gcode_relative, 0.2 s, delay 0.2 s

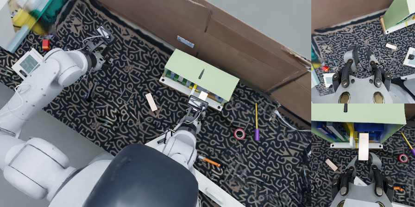R 410 -29 137, 75 8 -65, 11 -99 0, 27. L 398 346 218, 60 -16 -79, -26 -97 0, 21. Camera 185 14 1272, 14 9 -99, 53 -85 0

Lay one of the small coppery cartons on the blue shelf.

T1 G91 G1 X20.3 Y1.7 Z-1.4 A0.0 B0.0 C0.0 S0.0
T2 G91 G1 X0.0 Y0.0 Z0.0 A0.0 B0.0 C0.0 S21.8
